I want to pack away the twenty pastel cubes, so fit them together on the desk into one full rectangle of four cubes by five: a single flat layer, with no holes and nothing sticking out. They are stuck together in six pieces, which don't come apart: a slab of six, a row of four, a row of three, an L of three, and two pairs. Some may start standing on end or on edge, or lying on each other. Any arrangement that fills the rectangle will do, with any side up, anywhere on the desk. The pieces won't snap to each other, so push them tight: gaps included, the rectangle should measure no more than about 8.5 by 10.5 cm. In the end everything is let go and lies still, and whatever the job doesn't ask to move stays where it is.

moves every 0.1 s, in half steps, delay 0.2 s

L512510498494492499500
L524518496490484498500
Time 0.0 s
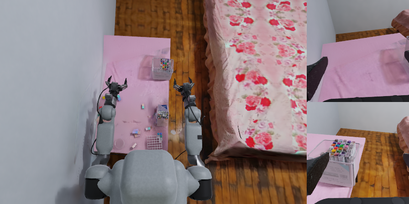C571 R553795402487526596599499514101e560795241 L444793404512523596599498488100e426794243

L552520498485476496500e551506515
L561526499481470497500e561504527
L579524500479472497500
L577530503478472499500
L576530505476474502500e512486581
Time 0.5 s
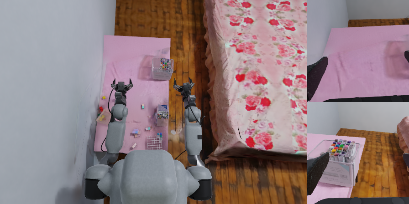C571 R553795402487526596599499514101e560795241 L451799404491536593599497510100e436795247

L574532507473478508500e491476602
L550514511485490508500
L548514511483494511500
L549534505471486512500e500456607
L564528511468496517500e498442622
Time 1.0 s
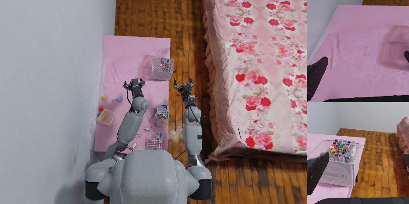C571 R553795402487526596599499514101e560795241 L465807405472553580595504530100e443790266

L546524513469502523500
L521528507469508523500
L517526504469516521500
L494520501470520519500e426408600
L482512503475522520500e423396594
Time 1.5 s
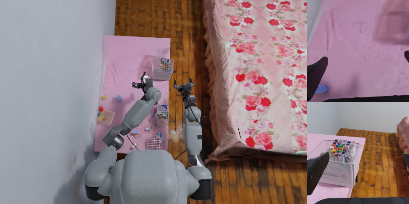C571 R553795402487526596599499514101e560795241 L478818405464571561593526526100e441777290

L468508503479526519500
L467510497478528515500
L459510494475528512460e435358568
L457506494477530511460e451338564
L443502496479530511460
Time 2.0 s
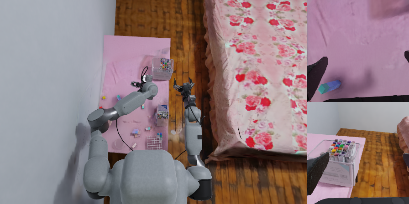C571 R553795402487526596599499514101e560795241 L476826402468582548592538496096e424751310

L438506491479532509468
L431508486477530505479
L425508483476528504490e523352517
L415506484476528502500
L413506483476526502500
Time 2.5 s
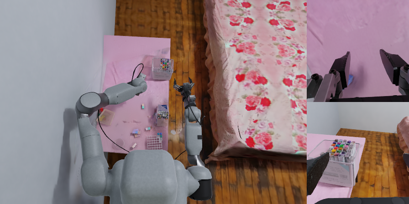C571 R553795402487526596599499514101e560795241 L466830396479591535586534463041e418714320

L438502491486514502500e520450499
L444502492488510498500
L449506481480512491500
L435506485481510493500
L450502491487506494500e508486501
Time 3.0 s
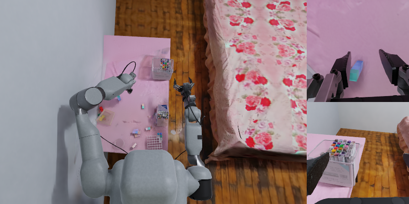C571 R553795402487526596599499514101e560795241 L452832391489597520578521442040e421697321

L463502493491502493500e516484502
L463500495492502497500
L469500498493502497500
L480502499495500497500
L479504495495500497500e515498504
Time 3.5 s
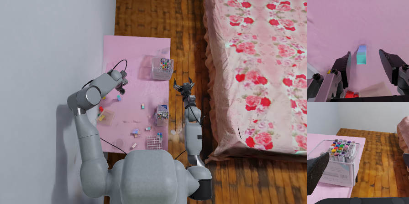C571 R553795402487526596599499514101e560795241 L442833388496599509576509436040e420695320

L483504494495502497500e519496505
L477500497496502501500
L482500499496500499500
L490500499
L492502501
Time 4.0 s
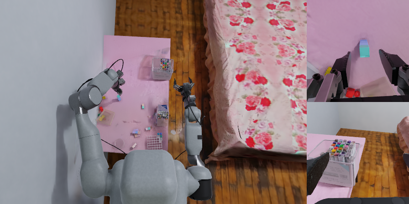C571 R553795402487526596599499514101e560795241 L438834386499600505576504435040e422695321

Le510498502
Le510498502
hold
hold
hold
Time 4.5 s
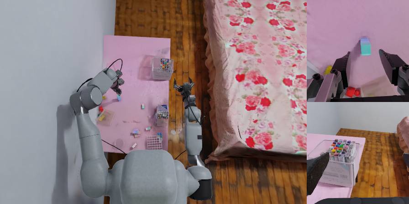C571 R553795402487526596599499514101e560795241 L437834386500600504576503435040e423695321

Le502500500
L500500500e500500500
Le500500500
Le500500500
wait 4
L501516492
L500532486500502500500
L501542482
L500538486
L499530494
L500524498500502500500e515516504
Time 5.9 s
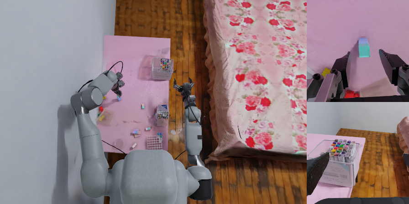C571 R553795402487526596599499514101e560795241 L437839384499600504576503435040e423698321

L502520500e517514506
L498518498
L498518498
L500518498
L500516500
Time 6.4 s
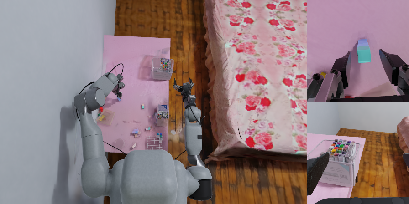C571 R553795402487526596599499514101e560795241 L437844384499600504575503434040e425702322

L500512500
L500506500
hold
hold
hold
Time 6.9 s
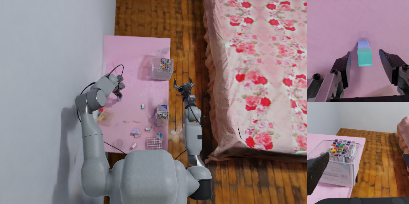C571 R553795402487526596599499514101e560795241 L437847384499600504575503434040e425704322

hold
L502492502500500500494
L505484505500500500494
L505486503500500500471
L502494502500500500474
L500500498498500500483
L500500498498500500493
L498500500500500500493
